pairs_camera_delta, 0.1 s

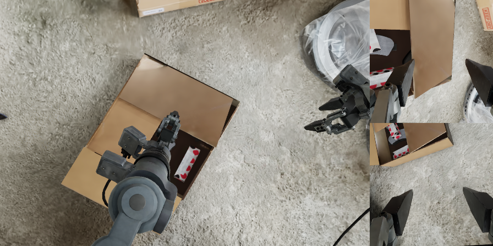R 264 -11 1123, -54 17 82, 58 -63 52, 62. L -31 4 1187, 17 -45 88, 37 -80 -48, 61. Camera 1331, 0 -19 -98

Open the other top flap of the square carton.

R: position x=+13 y=-6 z=+1 rotation rx=+0.5 ry=+0.5 rz=+0.8 grip=-1 | L: position x=+6 y=+2 z=+1 rotation rx=+0.2 ry=+0.0 rz=+0.1 grip=-1
